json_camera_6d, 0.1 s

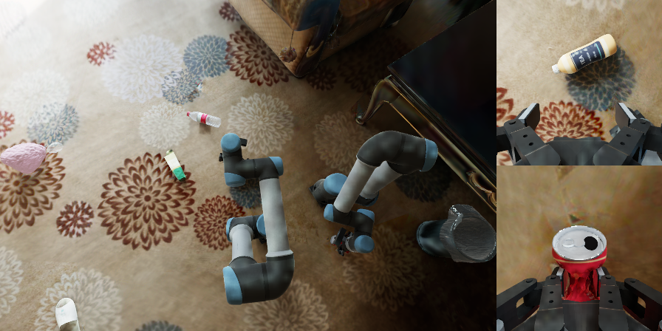R 511 429 1334, 0 29 96, 52 -82 25, 29. L -63 -5 1181, 1 28 96, 98 20 -7, 85. Camera 1455, 0 -30 -96
{"right": {"position": [0.511, 0.429, 1.334], "rotation": [-0.853, -0.500, 0.150, 0.522, -0.816, 0.249], "gripper": 0.029}, "left": {"position": [-0.063, -0.005, 1.181], "rotation": [0.209, -0.939, 0.274, 0.978, 0.198, -0.068], "gripper": 0.085}}

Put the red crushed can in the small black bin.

{"right": {"position": [0.550, 0.411, 1.271], "rotation": [-0.896, -0.425, 0.127, 0.444, -0.857, 0.261], "gripper": 0.000}, "left": {"position": [-0.063, -0.005, 1.181], "rotation": [0.209, -0.939, 0.274, 0.978, 0.198, -0.068], "gripper": 0.085}}
